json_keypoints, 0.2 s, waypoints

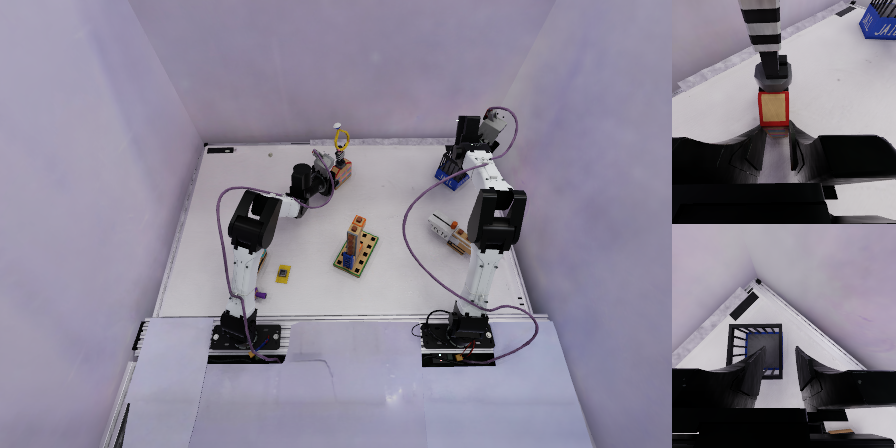R 557 -438 154, 56 -66 -50, -76 -64 -1, 46. L 552 50 49, 73 -63 -25, -65 -76 0, 31. Camera -178 27 953, 51 1 -86, 0 -100 -2
{"right": {"points": [490.4, -358.9, 214.1, 582.9, -416.4, 153.8, 532.1, -459.3, 153.4]}, "left": {"points": [464.1, 126.4, 78.9, 535.4, 31.1, 49.2, 568.9, 69.9, 49.2]}}

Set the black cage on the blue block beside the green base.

{"right": {"points": [498.1, -366.9, 194.1, 591.7, -423.6, 134.9, 542.4, -466.7, 134.5]}, "left": {"points": [463.5, 127.1, 78.2, 544.6, 43.9, 46.9, 557.7, 59.1, 46.8]}}
